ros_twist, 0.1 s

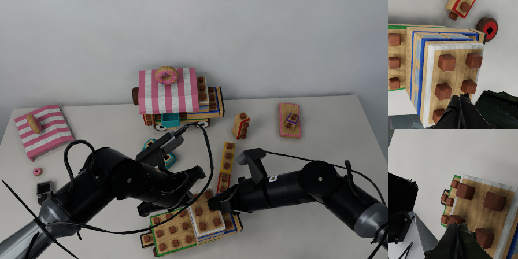R 213 -38 199, 9 77 -64, 43 -61 -67, 0. L 219 17 219, 11 -48 -87, 32 -81 49, 0. Camera 14 15 800, 54 -3 -84, -5 -100 0

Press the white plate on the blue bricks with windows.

right_twist: {linear: {x: -0.003, y: 0.006, z: -0.005}, angular: {x: 0.00, y: 0.00, z: 0.00}}
right_gripper: {position: 0.000}
left_twist: {linear: {x: -0.032, y: -0.035, z: -0.025}, angular: {x: -0.04, y: 0.31, z: 0.32}}
left_gripper: {position: 0.000}
